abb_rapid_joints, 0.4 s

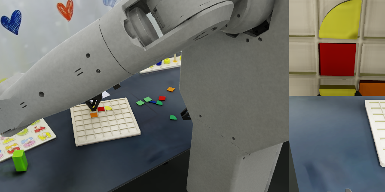R joints 41 -39 26 129 -1 -4 23, 190 -5 118, 38 86 -33, 91 -41 -1, 10. L joints 43 43 -73 -93 -28 27 74, 515 138 29, 1 -1 -100, -92 39 -1, 22. Camera -370 612 779, 63 -51 -58, -63 -78 0
T_ROB_R: MoveAbsJ [40.8,-38.9,26.1,128.8,-0.7,-3.6,22.8], vmax, fine, tool0;
T_ROB_R: g_MoveTo 10.3;
T_ROB_L: MoveAbsJ [43.4,42.5,-73.1,-93.4,-27.8,27.0,74.1], vmax, fine, tool0;
T_ROB_L: g_MoveTo 22.3;

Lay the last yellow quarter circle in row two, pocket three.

T_ROB_R: g_MoveTo 10.4;
T_ROB_L: MoveAbsJ [43.4,42.4,-73.0,-92.8,-27.8,27.2,74.1], vmax, fine, tool0;
T_ROB_L: g_MoveTo 18.6;
